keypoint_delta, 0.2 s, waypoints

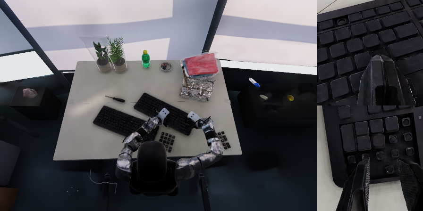R 223 1084 429, -43 85 30, 59 2 81, 29. L 73 1107 500, 59 57 57, 69 1 -73, 0. Camera 1129, 1 89 46, 100 -1 0

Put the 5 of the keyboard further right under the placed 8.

R480502516500501487491500493 L491516494491516491491517491
